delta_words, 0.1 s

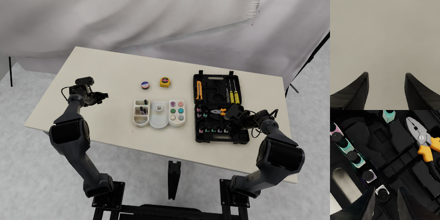R 309 877 433, -29 89 34, 67 -7 74, 25. L -372 826 546, -9 93 36, 97 0 25, 39. Camera 962, -1 86 51, 100 2 0

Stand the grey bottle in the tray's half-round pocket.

R down 6 near 5 tipnear 1 cw 1 open 1 L right 0 tipaway 0 open 1
